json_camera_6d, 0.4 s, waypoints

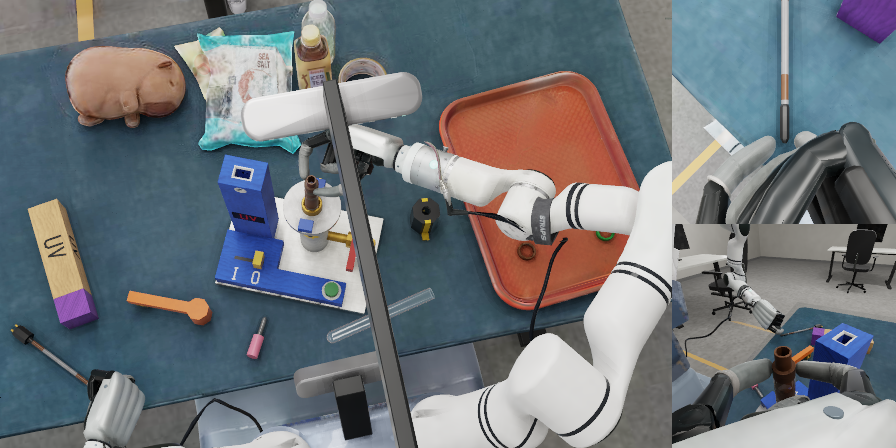R -36 -58 1218, -78 62 6, -59 -77 26, 19, tips 2 97 121, -13 116 149, -14 79 83, -30 81 74, -49 81 77. L -385 278 1361, -41 0 91, 57 -78 26, 15, tips 2 95 116, 26 112 142, 27 71 84, 38 79 72, 51 86 60. Camera 1417, 0 -32 -95
{"right": {"position": [-0.036, -0.058, 1.218], "rotation": [-0.210, -0.165, -0.964, -0.588, -0.766, 0.259], "gripper": 0.019, "thumb": [0.002, 0.097, 0.121], "index": [-0.013, 0.116, 0.149], "middle": [-0.014, 0.079, 0.083], "ring": [-0.030, 0.081, 0.074], "little": [-0.049, 0.081, 0.077]}, "left": {"position": [-0.385, 0.278, 1.361], "rotation": [-0.709, -0.628, -0.321, 0.572, -0.778, 0.260], "gripper": 0.015, "thumb": [0.002, 0.095, 0.116], "index": [0.026, 0.112, 0.142], "middle": [0.027, 0.071, 0.084], "ring": [0.038, 0.079, 0.072], "little": [0.051, 0.086, 0.060]}}

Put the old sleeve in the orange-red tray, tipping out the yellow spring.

{"right": {"position": [-0.034, -0.094, 1.116], "rotation": [-0.210, -0.165, -0.964, -0.584, -0.769, 0.259], "gripper": 0.000, "thumb": [0.002, 0.097, 0.121], "index": [-0.013, 0.116, 0.149], "middle": [-0.014, 0.079, 0.083], "ring": [-0.030, 0.081, 0.074], "little": [-0.049, 0.081, 0.077]}, "left": {"position": [-0.385, 0.277, 1.361], "rotation": [-0.709, -0.628, -0.320, 0.572, -0.778, 0.260], "gripper": 0.020, "thumb": [0.002, 0.095, 0.116], "index": [0.026, 0.111, 0.142], "middle": [0.027, 0.071, 0.084], "ring": [0.038, 0.079, 0.072], "little": [0.051, 0.086, 0.060]}}
